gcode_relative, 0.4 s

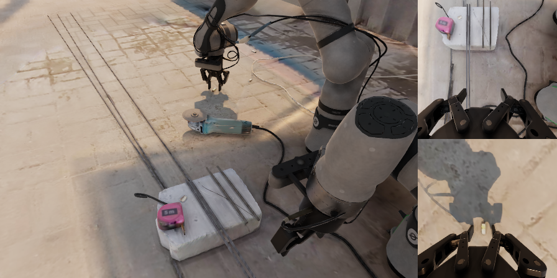R 287 -783 16, -1 1 -100, 82 -57 -1, 50. L 332 228 191, 5 -20 -98, -97 -26 0, 89. Camera 586 575 742, -16 -79 -60, -98 20 0

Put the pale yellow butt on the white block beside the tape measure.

T1 G91 G1 X-0.2 Y-0.3 Z-0.6 A0.2 B-0.1 C-0.1 S10.3
T2 G91 G1 X0.0 Y0.0 Z0.0 A0.0 B0.0 C0.0 S89.0
